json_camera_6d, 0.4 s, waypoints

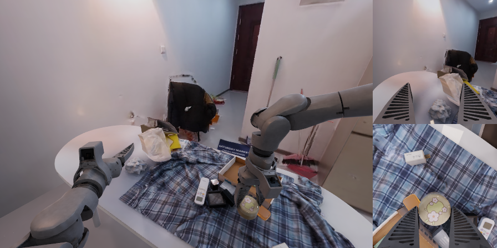R 232 297 565, 1 89 46, -100 4 -6, 76. L -277 93 589, -15 -29 94, 99 -8 14, 119. Base. Camera 605, -1 -89 -46
{"right": {"position": [0.232, 0.297, 0.565], "rotation": [0.068, 0.459, -0.886, -0.998, 0.042, -0.055], "gripper": 0.076}, "left": {"position": [-0.277, 0.093, 0.589], "rotation": [-0.036, -0.954, -0.298, 0.988, -0.079, 0.135], "gripper": 0.119}, "base": [0.000, 0.000, 0.000]}

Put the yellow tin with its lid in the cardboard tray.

{"right": {"position": [0.325, 0.227, 0.641], "rotation": [0.041, 0.468, -0.883, -0.999, 0.020, -0.036], "gripper": 0.071}, "left": {"position": [-0.277, 0.092, 0.589], "rotation": [-0.035, -0.953, -0.300, 0.988, -0.079, 0.135], "gripper": 0.119}, "base": [0.000, 0.000, 0.000]}
